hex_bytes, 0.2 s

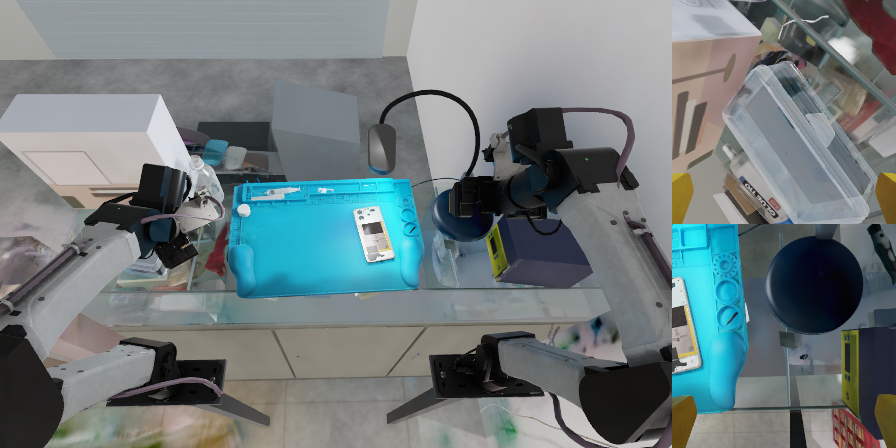R 288 546 382, -1 90 43, 100 1 0, 93. L -337 646 385, -34 81 48, 47 59 -66, 94. Camera 762, 1 85 52, 100 -2 0

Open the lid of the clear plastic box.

91D9806A27ED804844000800800800800800800000
